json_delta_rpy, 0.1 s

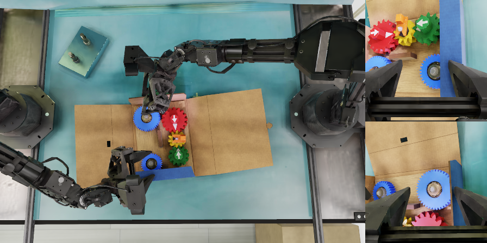R 25 72 110, -37 54 -76, 91 6 -41, 62. L -153 63 91, 35 -63 -69, -92 -9 -38, 64. Camera -160 -29 823, 18 0 -98, 0 -100 0

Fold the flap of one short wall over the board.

{"right": {"grip": 0.95}, "left": {"position": {"x": -0.1, "y": 0.3, "z": -1.3}}}
